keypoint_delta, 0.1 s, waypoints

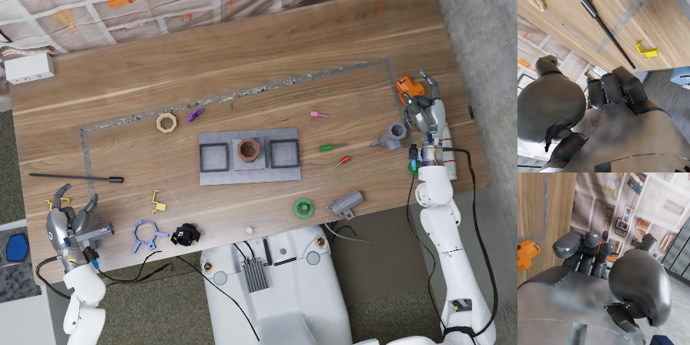R 396 1115 410, -74 -14 65, -54 -44 -71, 96, tips -66 -105 238, -68 -224 234, -11 -127 172, 11 -127 167, 23 -134 139. L -488 1216 138, 30 66 69, -94 9 33, 68, tips -81 127 220, -83 211 220, -32 148 127, -13 151 125, 2 166 111. Camera 1384, 0 99 16, 100 0 0

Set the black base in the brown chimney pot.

R500499501499500500499500500 L517494495471517478462543480
